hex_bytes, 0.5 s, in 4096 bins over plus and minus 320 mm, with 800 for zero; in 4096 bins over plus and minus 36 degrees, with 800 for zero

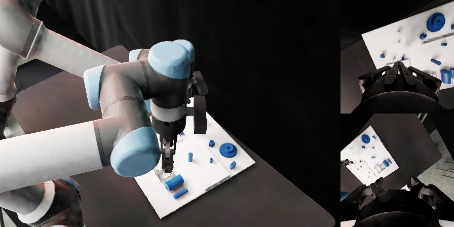R -5 657 470, -1 100 -2, -3 -3 -100, 85. L 35 875 795, 0 100 0, 24 0 -97, 2. Camera 967, 0 74 68, 100 0 0

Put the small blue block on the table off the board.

8008008008008008000038008007F980080080069A
